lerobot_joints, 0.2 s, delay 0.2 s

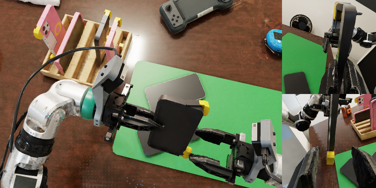R joints -15 -42 5 -12 52 26 68, 219 -64 174, 9 100 0, 91 -8 -40, 46. L joints -35 37 0 -11 -47 55 -71, 235 22 209, -8 -100 0, -92 7 39, 10. Camera 120 25 705, 31 7 -95, 22 -98 0
{"right_j1.pos": -15.0, "right_j2.pos": -42.2, "right_j3.pos": 5.1, "right_j4.pos": -12.1, "right_j5.pos": 51.9, "right_j6.pos": 26.4, "right_j7.pos": 67.7, "right_grip.pos": 58, "left_j1.pos": -34.7, "left_j2.pos": 37.3, "left_j3.pos": -0.4, "left_j4.pos": -11.3, "left_j5.pos": -47.0, "left_j6.pos": 54.7, "left_j7.pos": -71.2, "left_grip.pos": 13}

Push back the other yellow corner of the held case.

{"right_j1.pos": -21.3, "right_j2.pos": -36.1, "right_j3.pos": 10.9, "right_j4.pos": 3.6, "right_j5.pos": 43.3, "right_j6.pos": 17.5, "right_j7.pos": 73.5, "right_grip.pos": 58, "left_j1.pos": -34.9, "left_j2.pos": 37.4, "left_j3.pos": -0.6, "left_j4.pos": -11.1, "left_j5.pos": -47.0, "left_j6.pos": 54.5, "left_j7.pos": -71.0, "left_grip.pos": 0}
